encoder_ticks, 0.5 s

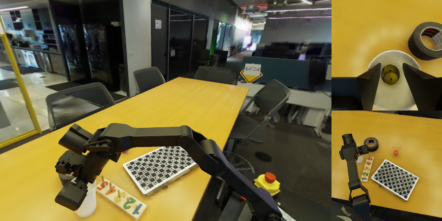R joints 38 137 132 -49 0 0, 472 373 100, 45 35 -82, 62 -79 0, 40. Camera 36 457 542, 60 -68 -42, -74 -67 3
2483,3612,3546,1486,2047,2050,40

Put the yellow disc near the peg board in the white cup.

2482,3580,3540,1462,2046,2049,46
